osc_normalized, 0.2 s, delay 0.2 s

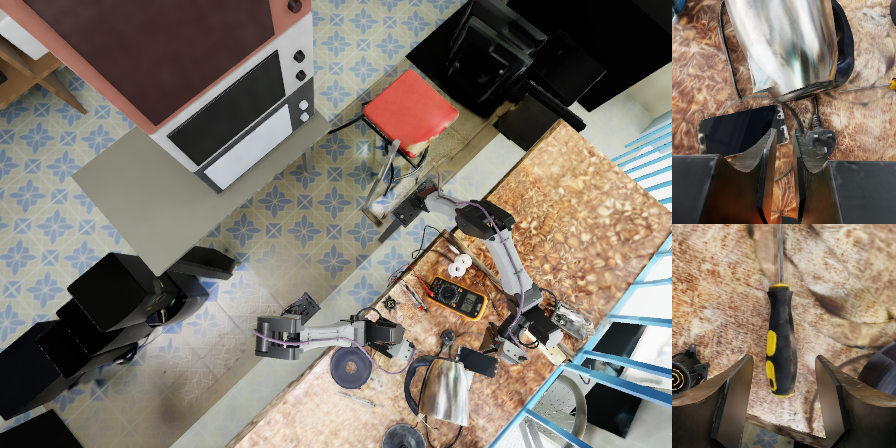R 258 -111 56, 59 22 -77, 35 -94 0, 51. L 473 77 174, 21 -88 -42, -97 -24 2, 13. Camera 22 -125 1271, -13 13 -98, 68 73 0

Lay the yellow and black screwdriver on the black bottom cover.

[0.007, 0.013, -0.062, 0.001, 0.006, 0.008, -0.16, 0.000, 0.000, 0.000, 0.000, 0.000, 0.000, 0.72]
